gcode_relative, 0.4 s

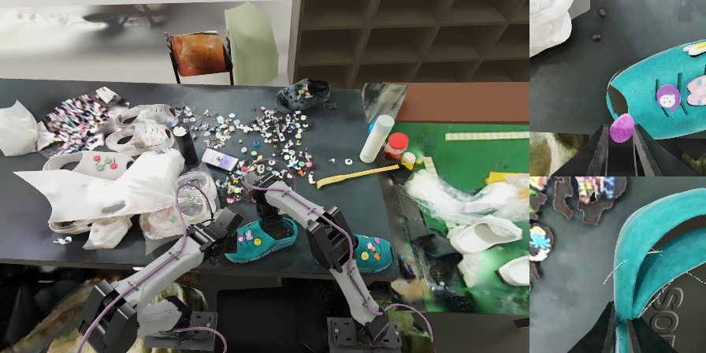R 340 9 66, 3 -11 -99, -95 -31 0, 6. L 234 162 130, 38 0 -92, 4 -100 1, 19. Camera -93 17 1007, 55 2 -83, 4 -100 0

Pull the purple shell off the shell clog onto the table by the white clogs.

T1 G91 G1 X3.7 Y-3.2 Z31.7 A-0.1 B0.2 C-0.8 S0.0
T2 G91 G1 X8.3 Y39.5 Z-13.1 A0.9 B1.6 C-0.1 S0.0
